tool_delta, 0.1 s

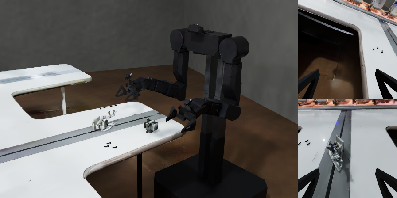R -157 649 1803, -73 37 -57, -61 3 79, 99. L 126 662 1446, -73 38 -57, -68 -28 68, 99. Base. Camera 783, 0 34 94, 100 0 0

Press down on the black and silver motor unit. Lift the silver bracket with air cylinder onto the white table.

R500500500500500500500 L500500500500500500501 B510499506
